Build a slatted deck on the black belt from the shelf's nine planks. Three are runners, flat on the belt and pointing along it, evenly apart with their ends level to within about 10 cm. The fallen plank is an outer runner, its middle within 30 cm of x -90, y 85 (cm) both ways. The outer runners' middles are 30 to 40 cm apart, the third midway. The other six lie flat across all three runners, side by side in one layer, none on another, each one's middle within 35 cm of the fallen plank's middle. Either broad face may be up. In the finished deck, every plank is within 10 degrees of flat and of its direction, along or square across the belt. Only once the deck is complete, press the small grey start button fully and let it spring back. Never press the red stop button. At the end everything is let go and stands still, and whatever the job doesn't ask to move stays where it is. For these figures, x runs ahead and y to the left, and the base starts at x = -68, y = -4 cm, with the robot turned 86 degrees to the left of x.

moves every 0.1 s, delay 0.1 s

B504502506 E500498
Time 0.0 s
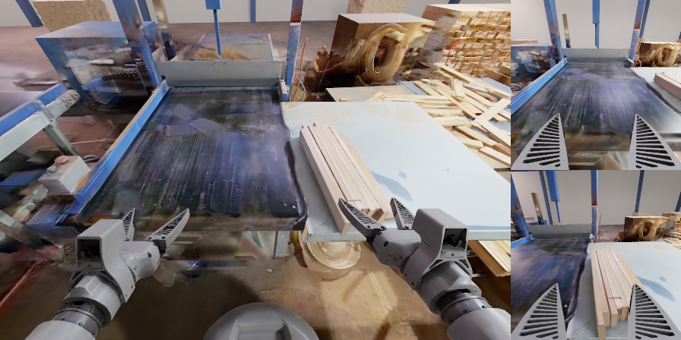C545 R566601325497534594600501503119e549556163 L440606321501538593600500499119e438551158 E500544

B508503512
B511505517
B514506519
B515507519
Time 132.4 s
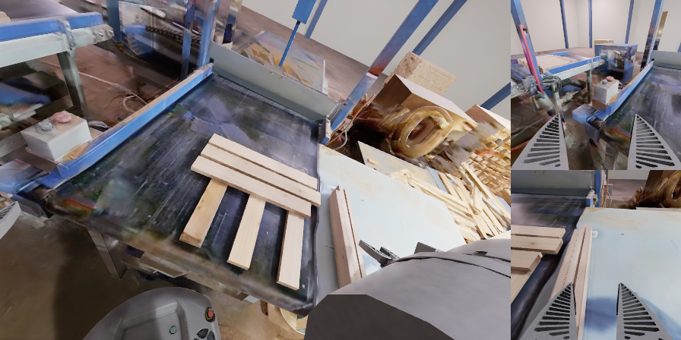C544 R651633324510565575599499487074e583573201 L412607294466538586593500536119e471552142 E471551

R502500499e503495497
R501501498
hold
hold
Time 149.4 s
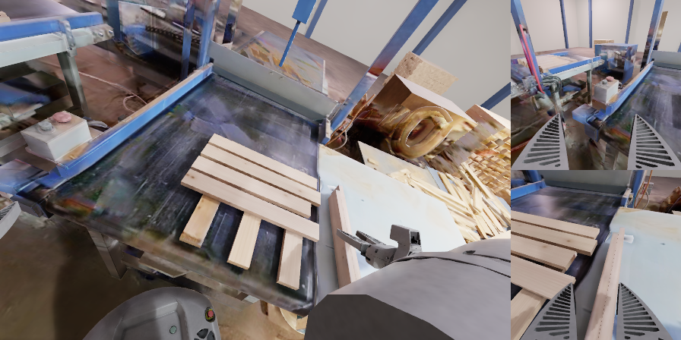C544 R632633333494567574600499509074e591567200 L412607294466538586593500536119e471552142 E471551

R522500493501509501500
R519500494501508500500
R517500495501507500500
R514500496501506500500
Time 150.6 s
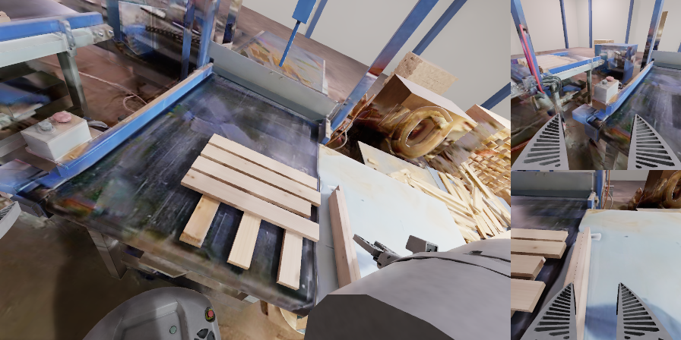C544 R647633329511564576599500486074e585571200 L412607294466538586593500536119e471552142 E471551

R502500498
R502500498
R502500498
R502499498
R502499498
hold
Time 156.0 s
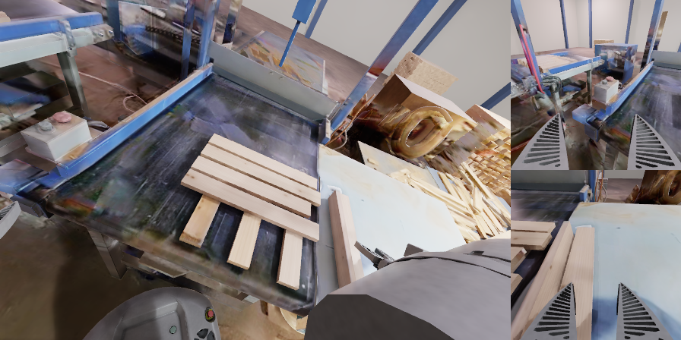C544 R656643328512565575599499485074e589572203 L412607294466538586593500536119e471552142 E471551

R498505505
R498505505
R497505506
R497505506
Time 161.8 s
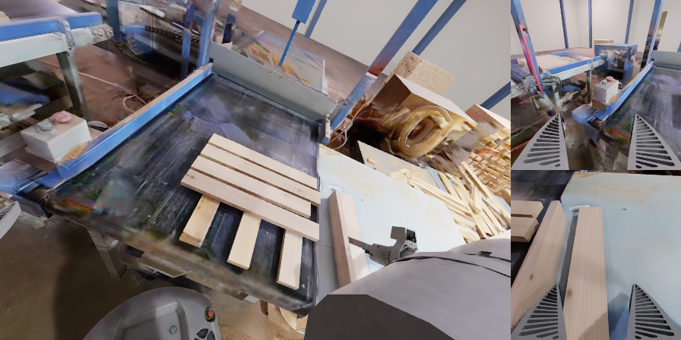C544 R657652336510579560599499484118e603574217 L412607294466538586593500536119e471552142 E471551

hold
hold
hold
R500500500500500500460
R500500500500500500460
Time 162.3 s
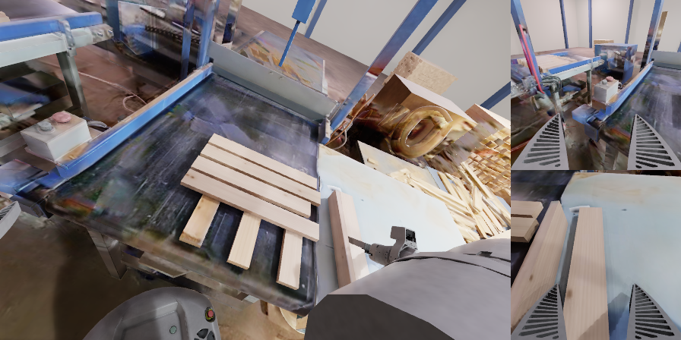C544 R657652337510579560599499484109e603574217 L412607294466538586593500536119e471552142 E471551

R500500500500500500460
R500501500500500500460
R500501500499500500460
R500500500499500500460
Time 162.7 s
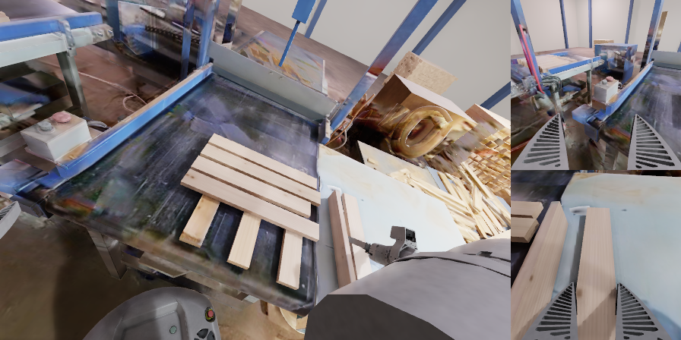C544 R657652337510579561599499484070e603574217 L412607294466538586593500536119e471552142 E471551

R500500500500500501460
R500491499
R500481499
R499465500
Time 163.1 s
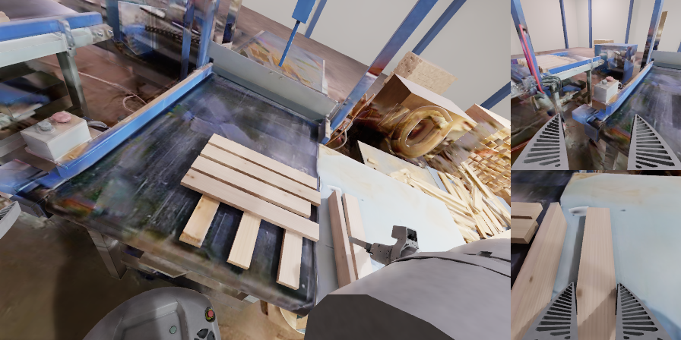C544 R658650337510579560599499484069e604573218 L412607294466538586593500536119e471552142 E471551

R498456499
R498457499
R498462498
R499478499
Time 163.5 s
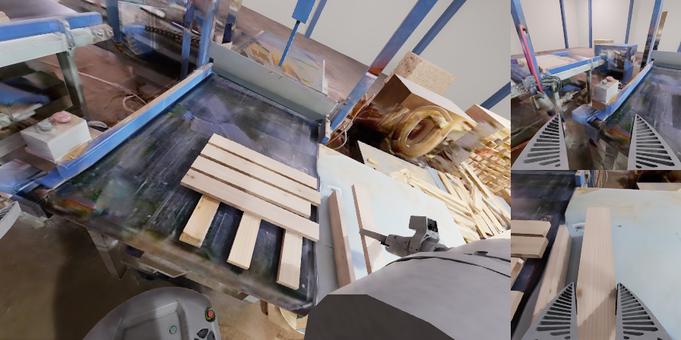C544 R658633337510579561599500484069e607570217 L412607294466538586593500536119e471552142 E471551

R499493499
hold
hold
hold
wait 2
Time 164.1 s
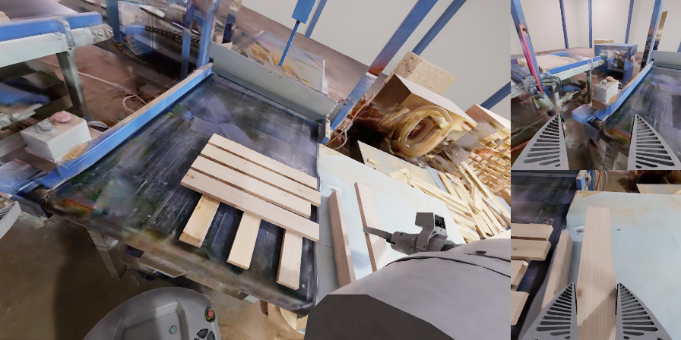C544 R657630336510579560599500484069e608568217 L412607294466538586593500536119e471552142 E471551

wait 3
R494500501500498500490
R488500501500496500490
R476501501500492500490
R469502500500489499490
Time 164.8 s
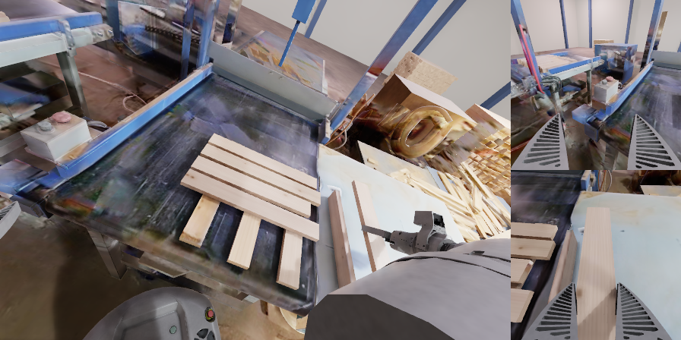C544 R652629337506579561600500490069e609566215 L412607294466538586593500536119e471552142 E471551

R466502499500487499490
R465502499499487500490e502483488
R464501499499487500490
R463501500500486500490
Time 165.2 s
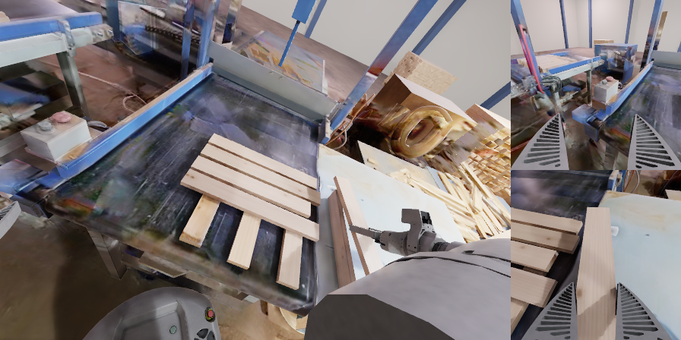C544 R640629337497579561600499506069e609562211 L412607294466538586593500536119e471552142 E471551

R463501500500486500490
R464501500500486500490
R463501500500486500490
R463502500500487499490
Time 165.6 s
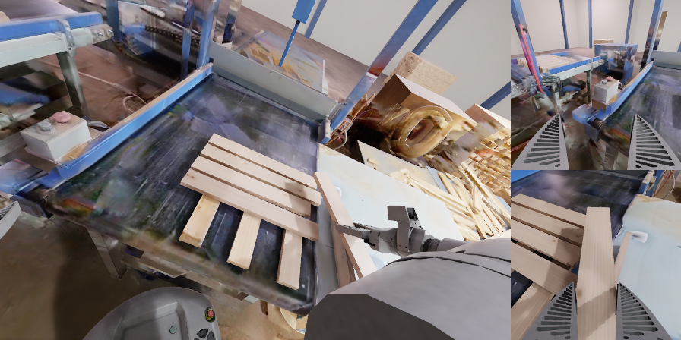C544 R625629337485579559597500526069e610557209 L412607294466538586593500536119e471552142 E471551

R462502500499486499490
R462501500499486500490
R462501500500486500490
R462501500500486500490
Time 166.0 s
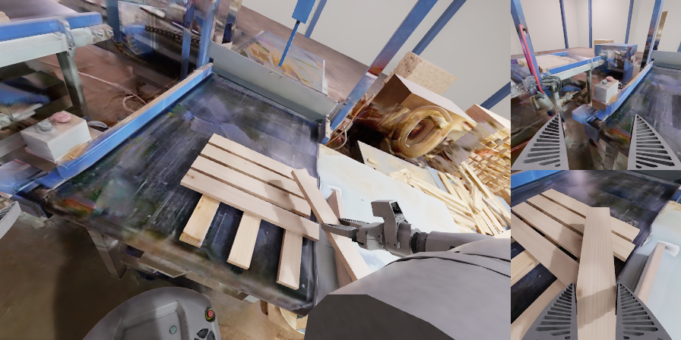C544 R610629337474580555590499543069e612553210 L412607294466538586593500536119e471552142 E471551

R462501500500486500490
R462501501500486500490
R462501500500486500490
R462501500500486500490
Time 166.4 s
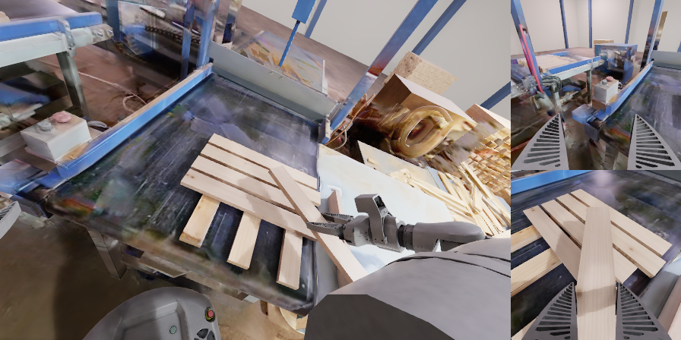C544 R595630337464579549580499560069e615551213 L412607294466538586593500536119e471552142 E471551

R461501500500486500490
R461501500500486500490
R461501500500486500490
R462501500500486500490
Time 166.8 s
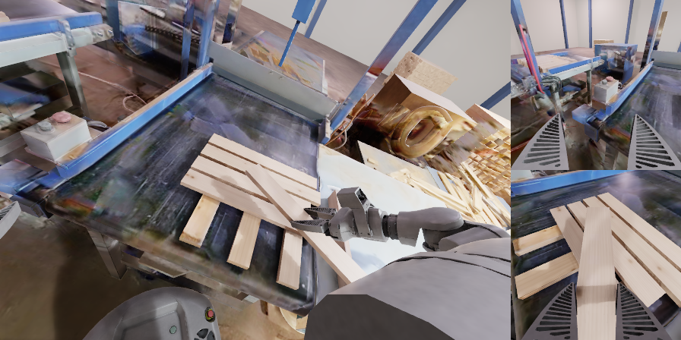C544 R578630337455580540566499575069e620550219 L412607294466538586593500536119e471552142 E471551

R461500500500486500490
R461500501500486500490
R461499502500485501490
R461499502500485501490
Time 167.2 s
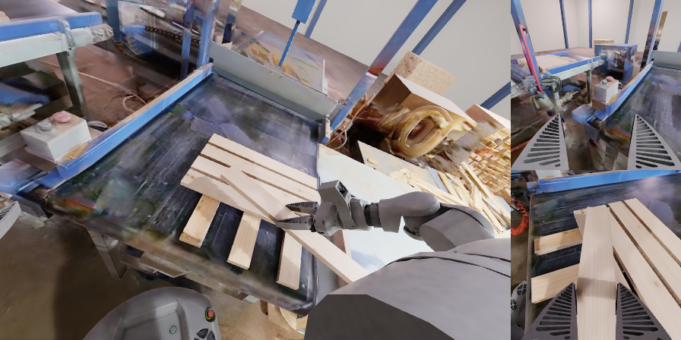C544 R565630336449580531552500585069e623550227 L412607294466538586593500536119e471552142 E471551

R462500503501486500490
R462499503501486500490
R462500502501486500490
R463502503501486500490
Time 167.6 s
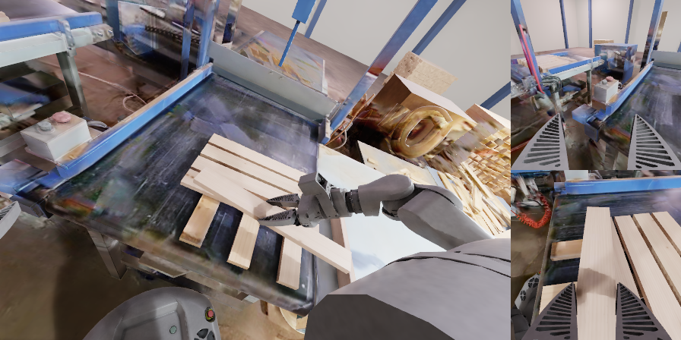C544 R549630336443580521534500594069e626551239 L412607294466538586593500536119e471552142 E471551

R471513503500489500490
R479523503501492500490
R490515505502496500490
R496513506
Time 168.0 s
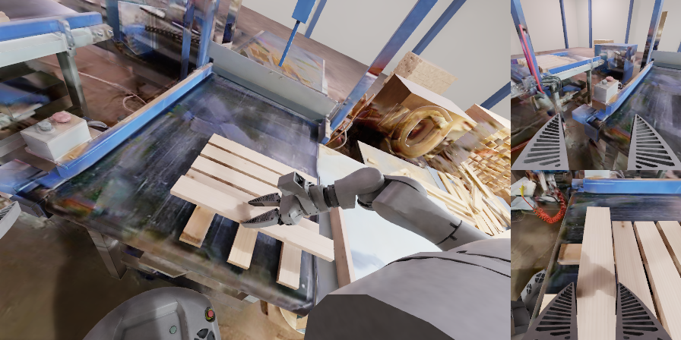C544 R539636335441580512521501598069e627552250 L412607294466538586593500536119e471552142 E471551

R500519504
R501518504
R500512505
R500509504
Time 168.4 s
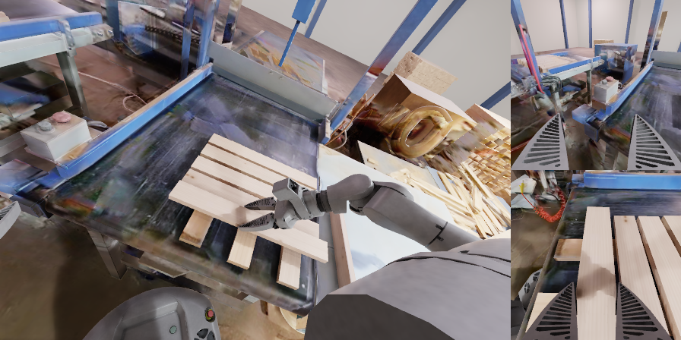C544 R539643335441580512521500598069e627553251 L412607294466538586593500536119e471552142 E471551

R500509504
R500508504
R500506504
R500506503
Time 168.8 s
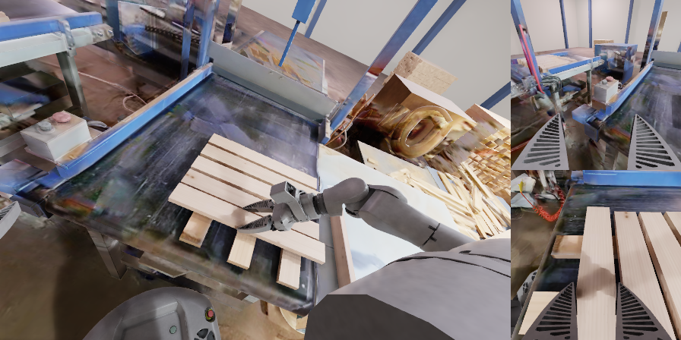C544 R539647335441580512521500598069e626554252 L412607294466538586593500536119e471552142 E471551

R500505503
R500505503
R500505503
R500504503
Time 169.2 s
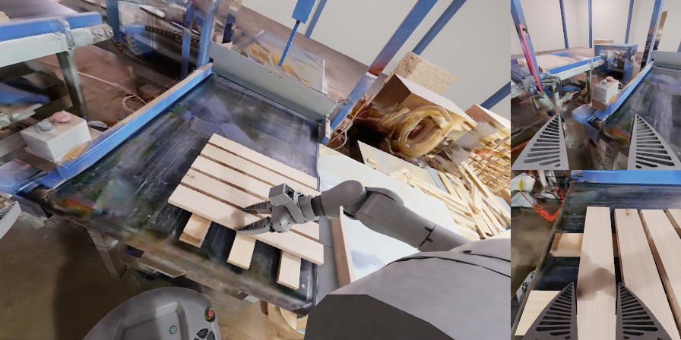C544 R539649335441580512521500598069e626554252 L412607294466538586593500536119e471552142 E471551

R500501504
R500500503
R500500503
R500500503
R500500503
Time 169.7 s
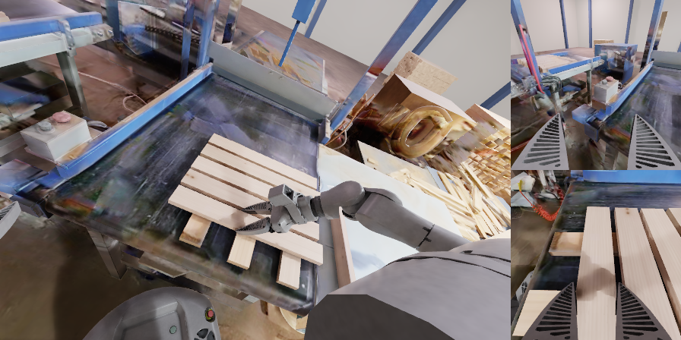C544 R539650336441580512521500598069e626554253 L412607294466538586593500536119e471552142 E471551

hold
hold
hold
hold
R500500499500500500514
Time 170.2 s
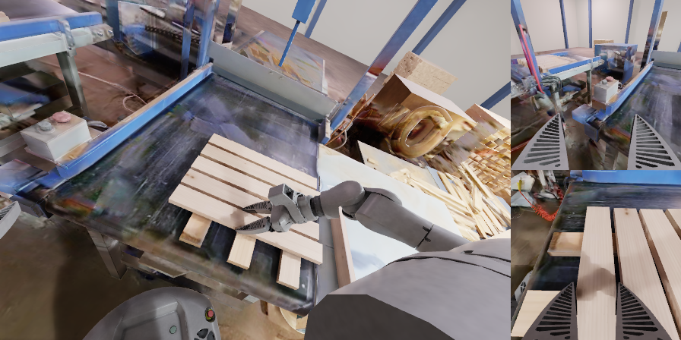C544 R539650336441579513521499598069e626555253 L412607294466538586593500536119e471552142 E471551

R500500498500500500507
R499491498499500500506
R500483498
R503470495499501500500
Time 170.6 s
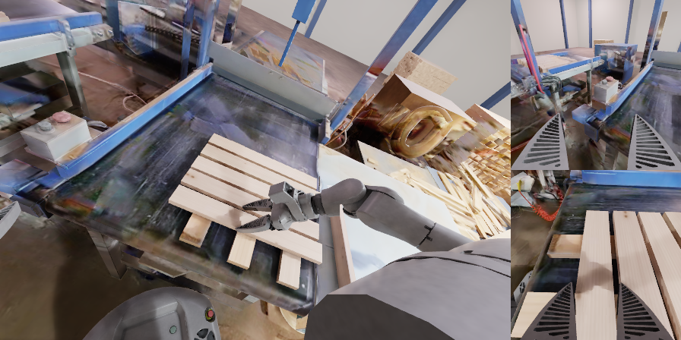C544 R538647337441579513520499598075e626554252 L412607294466538586593500536119e471552142 E471551

R506460494499502500500
R517469492498507501500
R527481491498511501500
R534493492498514502500
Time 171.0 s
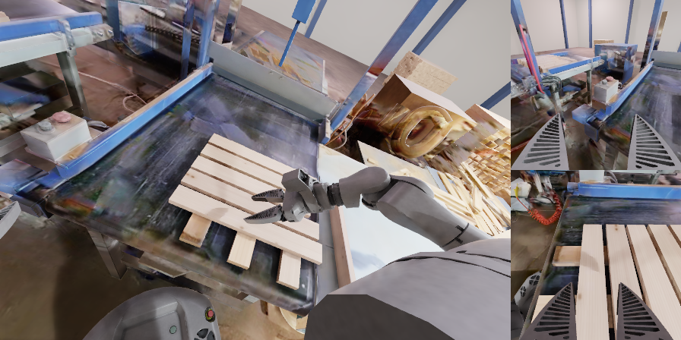C544 R542632338441579518526498596075e626552246 L412607294466538586593500536119e471552142 E471551

R536500492499515502500
R538501495500516502500
R538501496500515502500
R538501496500515502500
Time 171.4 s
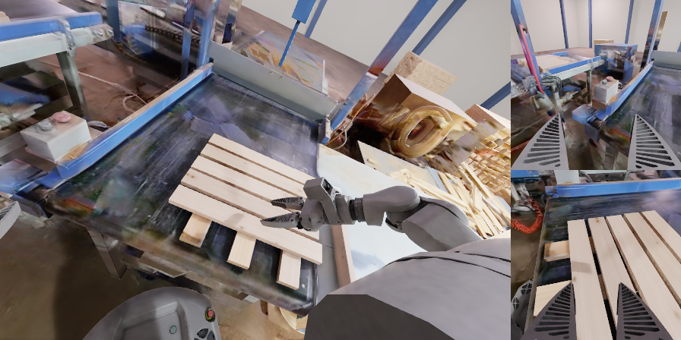C544 R557631337444577530545499589075e623552230 L412607294466538586593500536119e471552142 E471551

R539502497500516502500
R540502497500516502500
R540501497501516502500
R540501497501516501500
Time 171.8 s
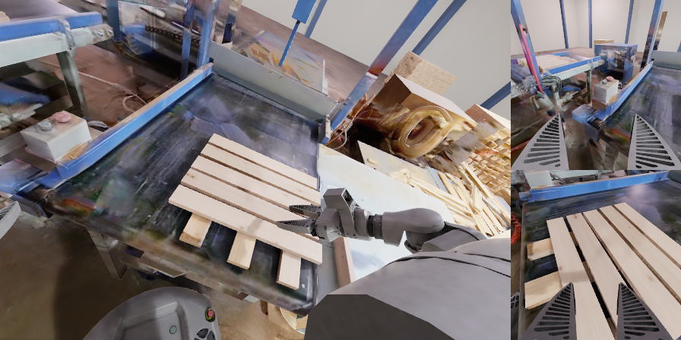C544 R571632337449575542563499578075e618552217 L412607294466538586593500536119e471552142 E471551

R540502496501516501500
R540502496501515501500
R539502496501515502500
R539501497501516502500
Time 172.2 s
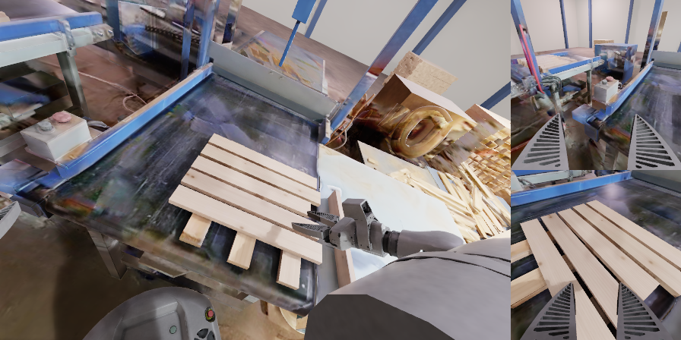C544 R587632336458573554578499563075e611552208 L412607294466538586593500536119e471552142 E471551

R540500498501516501500
R539500498501516501500
R539501498501515501500
R539501497502515501500
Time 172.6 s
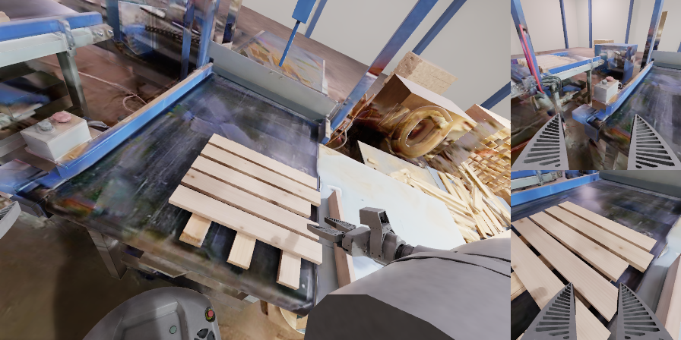C544 R602632336469571563590499544075e605554202 L412607294466538586593500536119e471552142 E471551

R539501498502516501500e482511492
R539500498502516501500
R538500498502515501500
R538501497502515501500
